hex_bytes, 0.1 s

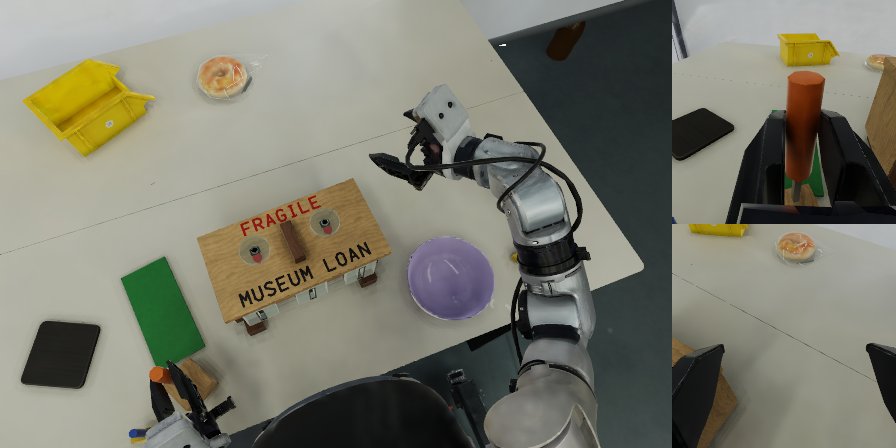R 80 502 366, -72 40 56, 60 -3 80, 82. L -209 561 57, -54 1 84, 84 -1 54, 16. Camera 688, 0 91 42, 100 0 0

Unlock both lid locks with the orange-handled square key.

7E181680283E7E37D90008288118087BA8217E9FFF
